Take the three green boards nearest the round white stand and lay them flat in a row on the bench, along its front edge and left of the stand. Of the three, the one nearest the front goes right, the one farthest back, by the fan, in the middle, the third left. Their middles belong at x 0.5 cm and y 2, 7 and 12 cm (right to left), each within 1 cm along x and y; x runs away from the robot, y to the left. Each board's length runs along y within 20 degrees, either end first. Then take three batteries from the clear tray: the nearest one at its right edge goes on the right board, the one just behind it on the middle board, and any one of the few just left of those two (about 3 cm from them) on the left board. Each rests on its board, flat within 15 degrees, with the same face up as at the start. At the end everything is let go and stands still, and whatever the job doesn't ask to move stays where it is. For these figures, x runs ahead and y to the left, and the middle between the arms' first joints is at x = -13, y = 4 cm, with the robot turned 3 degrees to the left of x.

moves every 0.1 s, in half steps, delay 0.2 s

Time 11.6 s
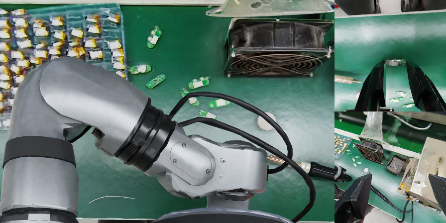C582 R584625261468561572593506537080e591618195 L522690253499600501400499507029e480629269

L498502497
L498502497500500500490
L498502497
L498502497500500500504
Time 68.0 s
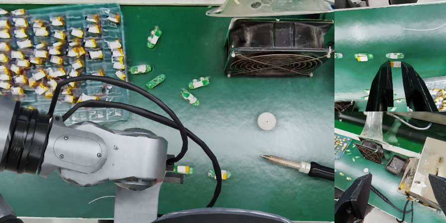C582 R584625261468561572593506537080e591618195 L496686256500600500400500508014e452625261

L500508500
L500516497
L500520500
L500518503
L501512504
L502508503
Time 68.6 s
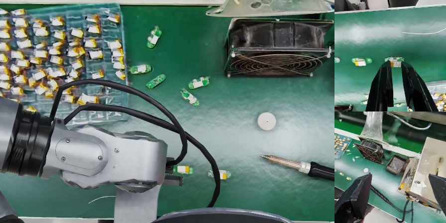C582 R584625261468561572593506537080e591618195 L496688255499600500400499508014e452626261

L501506502
L501504502
hold
hold
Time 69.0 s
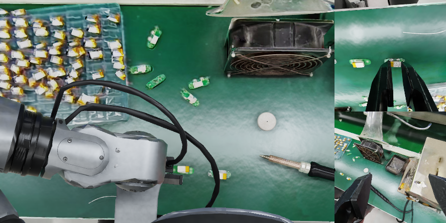C582 R584625261468561572593506537080e591618195 L496689256499600500400499508014e452627261

hold
L501500502
L501498502
L500498500500500500514
L500498500500500500510
L500498500500500500506
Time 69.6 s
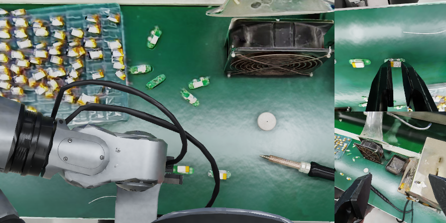C582 R584625261468561572593506537080e591618195 L496689256499600500400499507016e452627261

hold
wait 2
L501490502
L501482502
L501462504500500500526
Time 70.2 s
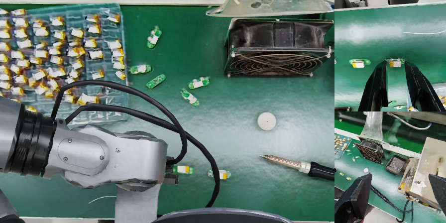C582 R584625261468561572593506537080e591618195 L496689256499600501400499508024e452626261

L499446506497500500526
L498436511497500500540
L496436512497500500532
L497448510497500500520
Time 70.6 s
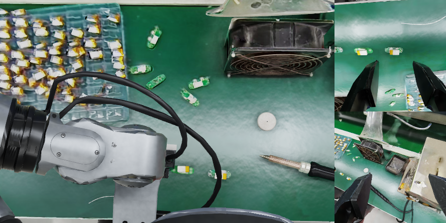C582 R584625261468561572593506537080e591618195 L496682258499600502400499507053e451622261

L497462507497500500505
L500480503
L501490502
L501496502
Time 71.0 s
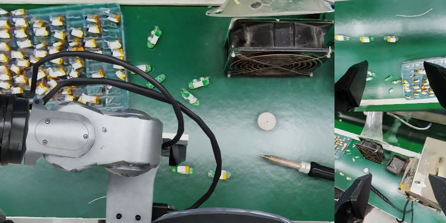C582 R584625261468561572593506537080e591618195 L495674260499600501400499508078e449616260

L501498504
L501498504
hold
L501498504
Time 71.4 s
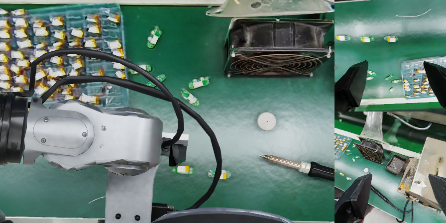C582 R584625261468561572593506537080e591618195 L495673259499600501400499508078e449616260

L501498504
L501498504
L501498504
L501500504
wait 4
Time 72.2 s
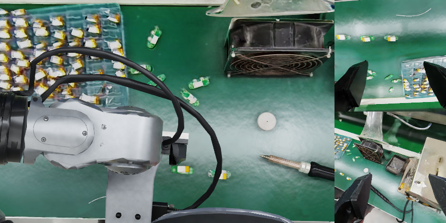C582 R584625261468561572593506537080e591618195 L495673260500600501400499508078e449616260

hold
hold
hold
hold
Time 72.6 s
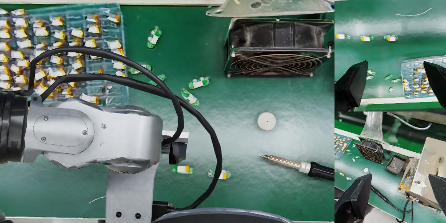C582 R584625261468561572593506537080e591618195 L495673260499600501400499507078e449616260

hold
hold
hold
hold
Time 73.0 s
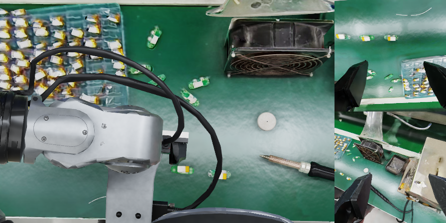C582 R584625261468561572593506537080e591618195 L495673260499600501400499507078e449616260

hold
hold
hold
hold
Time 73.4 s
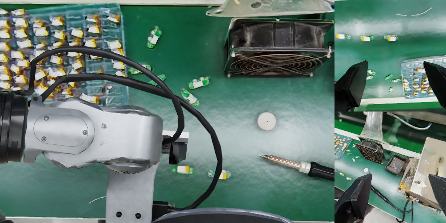C582 R584625261468561572593506537080e591618195 L495673260499600501400499507078e449616260

done
